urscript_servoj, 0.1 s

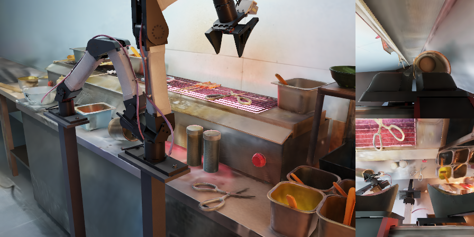R joints -12 85 111 -88 -5 -9, 267 -337 439, 47 -1 -88, -2 -100 0, 87. L joints -70 136 67 -54 -69 -27, 228 110 114, 81 50 -30, -32 -5 -95, 5. Camera -578 -1022 575, 64 70 -32, 74 -68 0
servoj([-0.2067, 1.4762, 1.9329, -1.5420, -0.0856, -0.1656]) # right
rq_move(0) # right
servoj([-1.2249, 2.3674, 1.1720, -0.9421, -1.2037, -0.4737]) # left
rq_move(241) # left

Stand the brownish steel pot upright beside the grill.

servoj([-1.2046, 2.1560, 1.0649, -0.8118, -1.1117, -0.3831]) # left
rq_move(255) # left
